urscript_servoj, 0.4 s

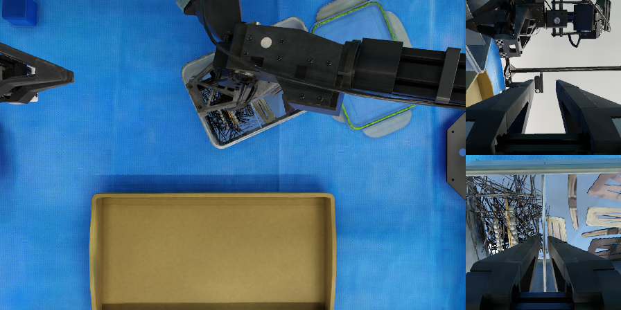R joints -13 24 -2 0 70 52, 102 -30 91, -1 -3 -100, 41 -91 2, 2. L joints 53 -25 75 59 -67 -123, 96 189 228, 2 -100 0, 0 0 100, 18. Camera 3 0 699, 0 -2 -100, 0 -100 2
servoj([-0.2338, 0.4197, -0.0397, 0.0055, 1.2142, 0.9148]) # right
rq_move(246) # right
servoj([0.9208, -0.4437, 1.3172, 1.0294, -1.1677, -2.1554]) # left
rq_move(174) # left

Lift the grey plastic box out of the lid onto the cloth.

servoj([-0.1885, 0.6317, -0.3325, -0.0009, 1.2589, 1.3955]) # right
rq_move(255) # right
rq_move(173) # left
